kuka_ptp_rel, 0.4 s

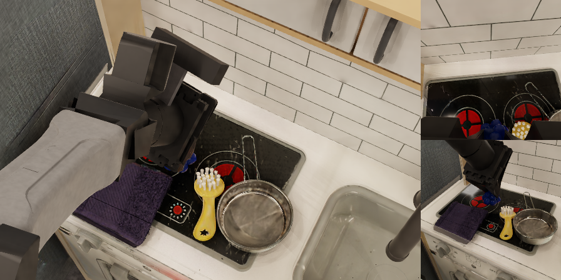R joints 9 99 61 -17 12 12, 394 39 57, 59 -11 -80, -13 -99 4, 26. Camera 84 -177 828, 40 21 -89, 48 -88 0

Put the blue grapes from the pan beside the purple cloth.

PTP_REL {A1 0.98, A2 1.81, A3 1.50, A4 0.44, A5 -0.39, A6 -0.82}
GRIP(0.0)
